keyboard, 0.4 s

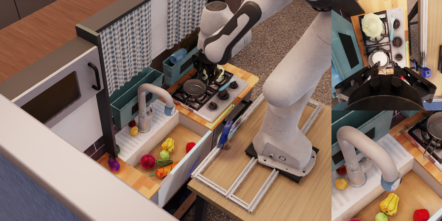R 157 967 1108, -3 100 6, 68 6 -73, 40. Camera 1082, 0 72 69, 100 -1 0

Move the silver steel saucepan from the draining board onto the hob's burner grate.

> w1
